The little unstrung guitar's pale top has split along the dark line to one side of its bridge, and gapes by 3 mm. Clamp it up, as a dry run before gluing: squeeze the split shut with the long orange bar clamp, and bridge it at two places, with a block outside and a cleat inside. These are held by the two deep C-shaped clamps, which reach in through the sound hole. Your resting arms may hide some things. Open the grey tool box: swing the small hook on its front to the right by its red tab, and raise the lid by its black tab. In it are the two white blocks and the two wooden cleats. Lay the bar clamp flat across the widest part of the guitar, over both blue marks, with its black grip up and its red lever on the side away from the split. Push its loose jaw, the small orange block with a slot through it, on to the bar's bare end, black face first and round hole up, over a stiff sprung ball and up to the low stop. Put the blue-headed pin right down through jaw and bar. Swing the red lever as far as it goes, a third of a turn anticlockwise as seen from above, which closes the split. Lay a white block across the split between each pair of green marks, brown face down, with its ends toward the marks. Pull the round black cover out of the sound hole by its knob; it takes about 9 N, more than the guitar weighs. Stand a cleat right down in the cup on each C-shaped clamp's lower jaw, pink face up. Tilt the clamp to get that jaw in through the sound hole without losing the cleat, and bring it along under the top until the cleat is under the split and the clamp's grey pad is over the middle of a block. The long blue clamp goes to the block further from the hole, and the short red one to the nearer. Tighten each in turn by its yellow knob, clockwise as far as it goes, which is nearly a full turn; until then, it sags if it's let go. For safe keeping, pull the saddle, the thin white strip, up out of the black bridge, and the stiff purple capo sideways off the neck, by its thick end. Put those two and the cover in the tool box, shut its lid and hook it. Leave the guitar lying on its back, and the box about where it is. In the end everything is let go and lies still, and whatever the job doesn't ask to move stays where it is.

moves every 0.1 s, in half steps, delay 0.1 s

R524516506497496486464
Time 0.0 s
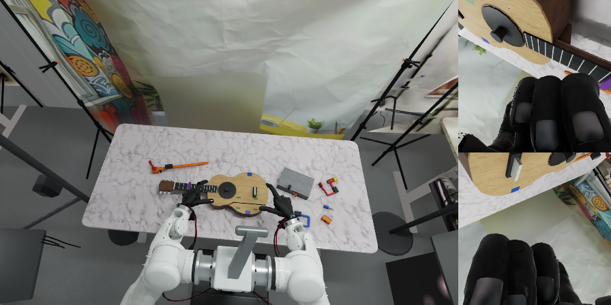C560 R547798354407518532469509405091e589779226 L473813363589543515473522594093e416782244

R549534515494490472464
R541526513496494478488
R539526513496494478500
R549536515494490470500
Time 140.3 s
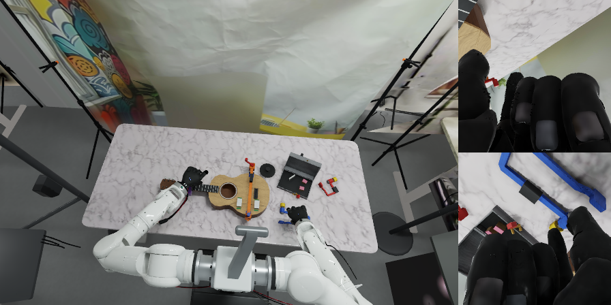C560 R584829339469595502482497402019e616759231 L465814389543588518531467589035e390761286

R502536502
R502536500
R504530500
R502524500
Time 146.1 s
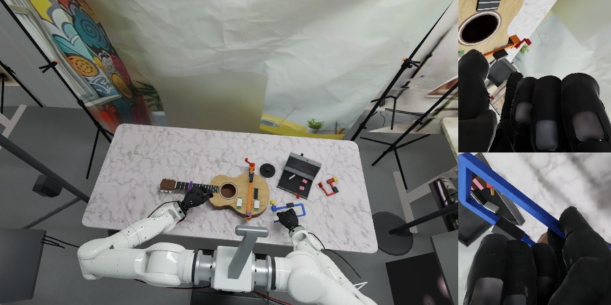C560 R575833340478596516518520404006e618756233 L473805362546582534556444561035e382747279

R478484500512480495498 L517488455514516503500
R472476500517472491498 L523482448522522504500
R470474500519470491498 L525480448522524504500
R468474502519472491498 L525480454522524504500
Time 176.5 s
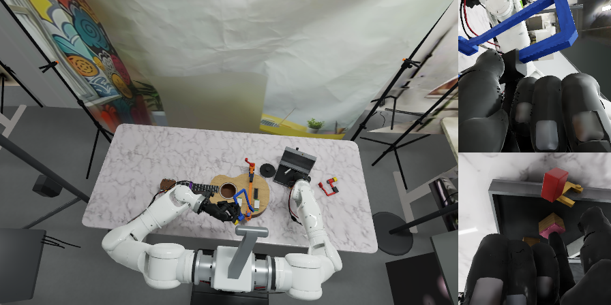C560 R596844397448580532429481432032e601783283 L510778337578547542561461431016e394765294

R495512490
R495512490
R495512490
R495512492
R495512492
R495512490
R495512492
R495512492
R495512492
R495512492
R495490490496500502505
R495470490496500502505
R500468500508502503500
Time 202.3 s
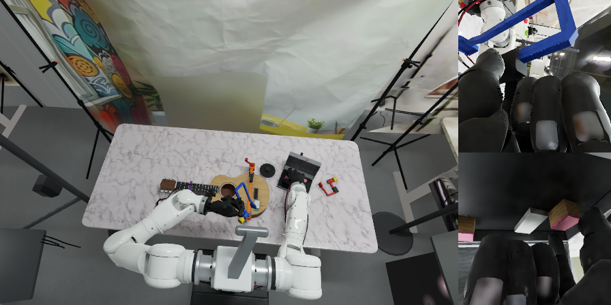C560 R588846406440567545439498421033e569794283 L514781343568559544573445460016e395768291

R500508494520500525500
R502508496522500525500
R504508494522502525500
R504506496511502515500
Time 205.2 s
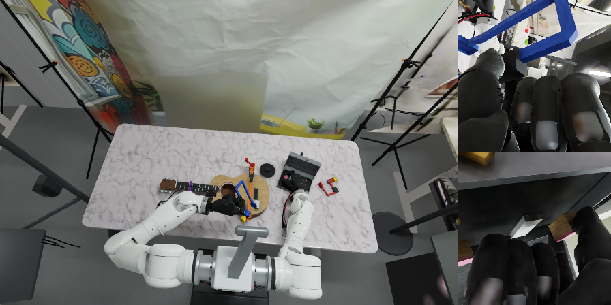C560 R587845405429543556438499422025e568795281 L515782345565563543576442470016e396769290

R489440461502490500490 L515506511478482500490
R485446453504486500490 L513504509482484499490
R482452449502484500490 L511504507480486499490
R482452447502484500490 L511502509482486499490
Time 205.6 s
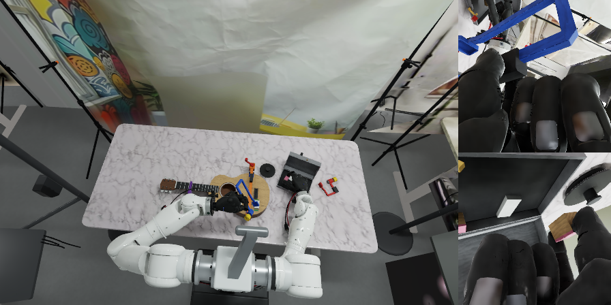C560 R584833396424542550445499417025e566797272 L518784349558571540579439494016e398772288

R484450447502486500490 L511502509482488497490
R484452447502486500490 L511504509482488497490
R490468467502490500490e514498467 L507504508490492501490
R492468466502490500490e518498469 L506502506490492501490
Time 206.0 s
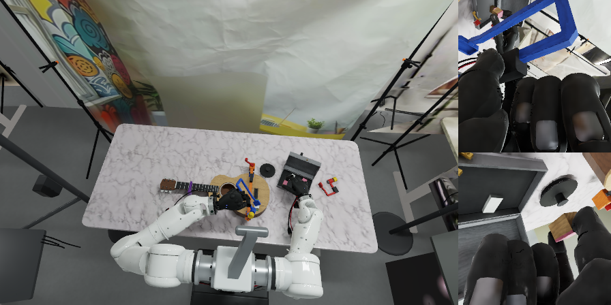C560 R580824386419540543453500412025e566797263 L520785351555575536578438509016e400775287

R483462453500486500490 L509502509484488499490
R480454447502484500490 L511502509482486497490
R490468467502490500490 L508500505490492499490
R490470467502490500490 L508502503490492499490
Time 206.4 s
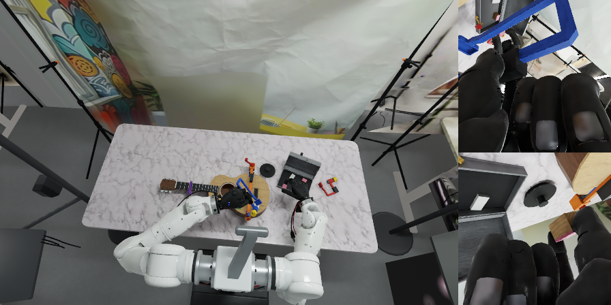C560 R577817378415539535462500408025e569797256 L521785353553579532577440522016e403777287

R483460453500486500490 L509504509484488499490
R484454447500484500490 L511504509482486499490
R490470467502490498490 L506500506490492501490
R484474469502492498490 L508500505486490499490
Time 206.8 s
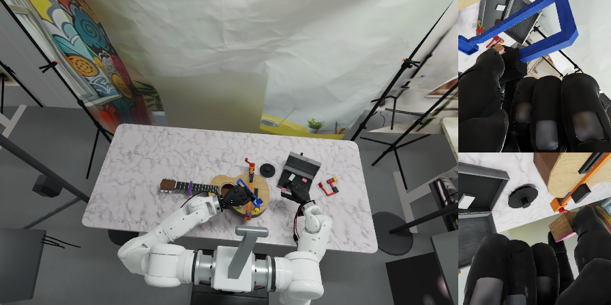C560 R573810370412538528470499405025e570796251 L523786355550582528574442534016e406780286

R471464458502486500490 L511504513478482500490
R478468467502488500490 L511500509484488499490
R471486490 L513500511482486497490
R454498505 L513506517476480498490
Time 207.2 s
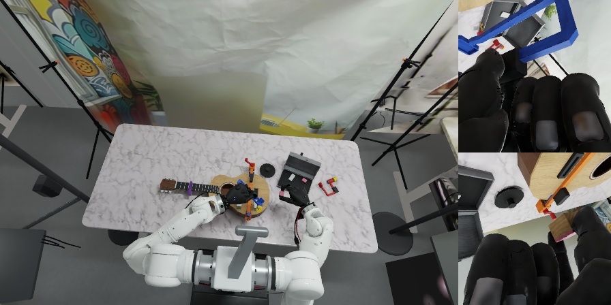C560 R568804364410538522477500403024e571795246 L525788357548585522570448549016e411784286

R464498504 L517504517474478498490
R488496501e506498496 L515506519472478500490
Re510498495 L515504519472478498490
L515502521474478498490
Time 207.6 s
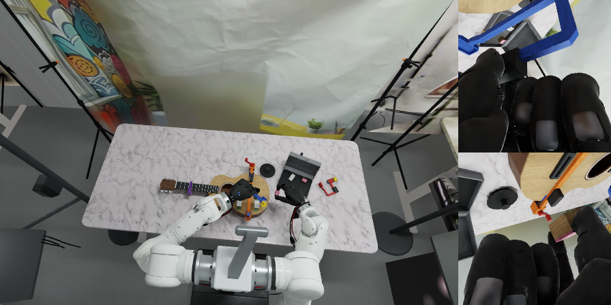C560 R563804364410538521477500403024e569795246 L528790360546588511560460569016e420789287

L515504521474478498490
L515504521474478498490
L515504521472478500490
L515504521472478500490
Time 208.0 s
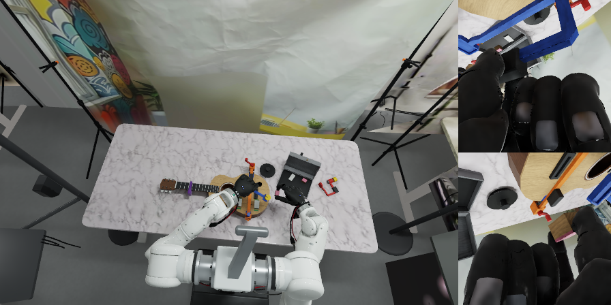C560 R563804364410538521477500403024e569795246 L531791364545589500547476585016e431793289

L509500513486488499490
L509502511488490499490
L509504515482486499490
L511500515482486499490
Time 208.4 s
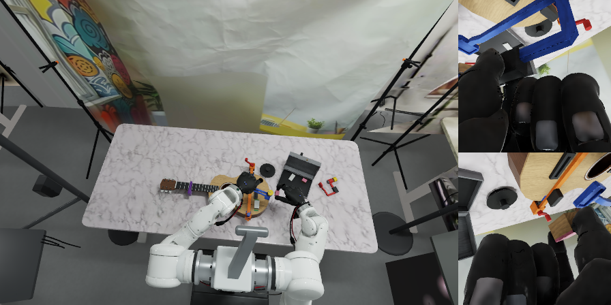C560 R563804364410538521477500403024e569795246 L533792367546589493537488592016e439794292

L505500510492492499490
L505500508492492499490
L505504512486490499490
L509502513486488499490
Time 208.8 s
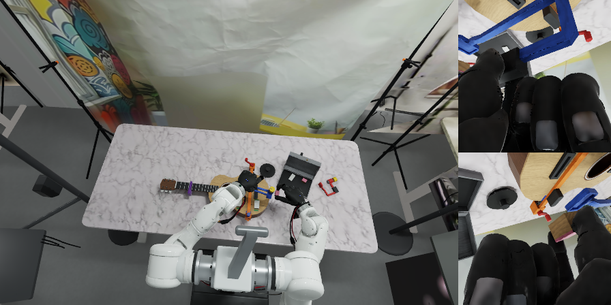C560 R563804364410538521477500403024e569795246 L534793369547587488531497595016e445794294

L507502512488488501490
L504500506494494500490
hold
hold
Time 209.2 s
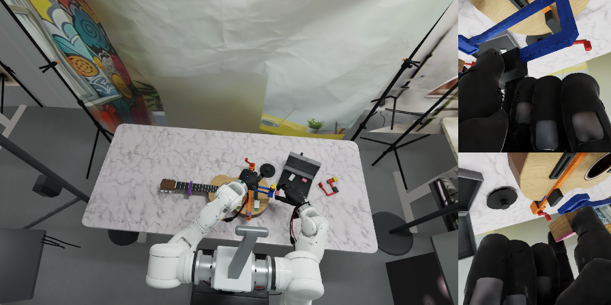C560 R563804364410538521477500403024e569795246 L536793370548586485525503597016e449794295

hold
R494500500
R486502503498502500490
R482504503
R480504503
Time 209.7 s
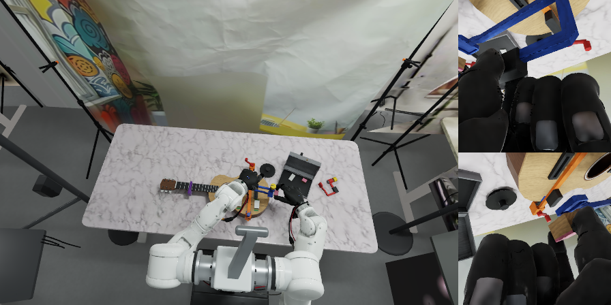C560 R562804364410538522477500403024e568795246 L536793370548586485525503597016e449794295

R484504503498500498490
R484502503
R488502501
R488502503498502500490
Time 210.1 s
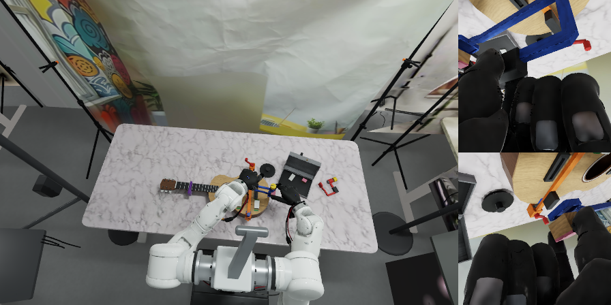C560 R558805365410539521477499403024e566795246 L536793370548586485525503597016e449794295

R488502503
R486502503
R494502500
hold
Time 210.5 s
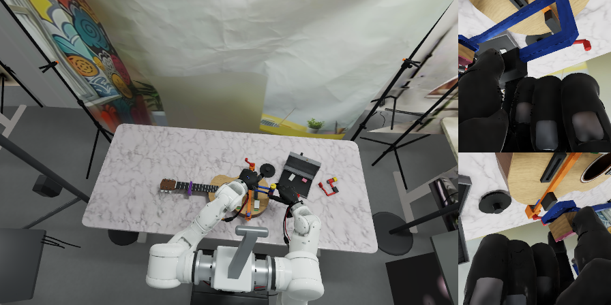C560 R556805365411539521476498403024e565795246 L536793370548586485525503597016e449794295

hold
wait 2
R500504502
R500508502
R500510502
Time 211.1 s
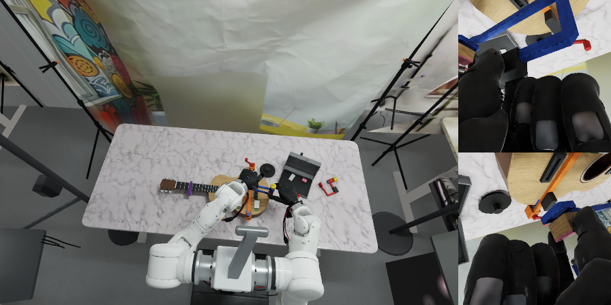C560 R556805365411539522476499403024e565795246 L536793370548586485525503597016e449794295

R500512502
R500508502
R500504502
hold
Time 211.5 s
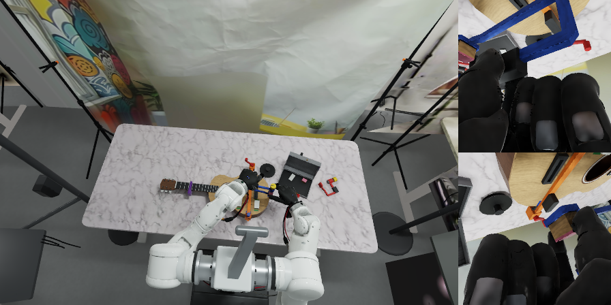C560 R556807366411539522476499403024e565795246 L536793370548586485525503597016e449794295

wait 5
R500502498498500500514
R500502498498500500511
R500500500500500500508
hold
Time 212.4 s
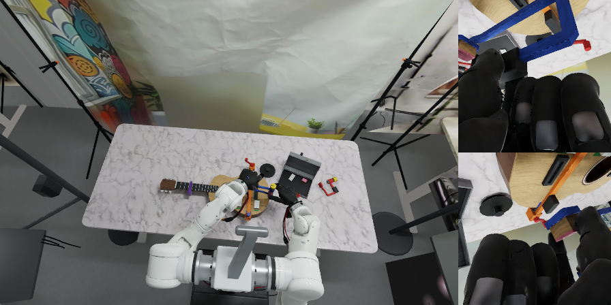C560 R556807366411539521476498403028e565795246 L536793370548586485525503597016e449794295

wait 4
R518498497
R536498492
R541502489
R536504492
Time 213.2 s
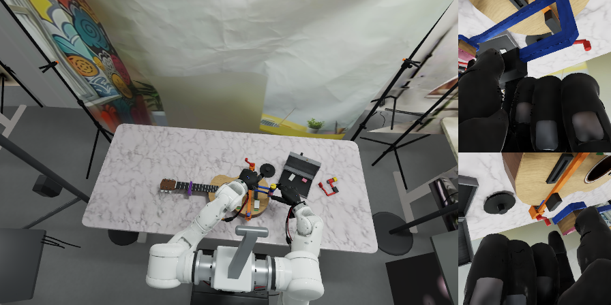C560 R560806365410539522476498403029e567795246 L536793370548586485525503597015e449794295

R528504492
R516504495
R514502495
R514502495
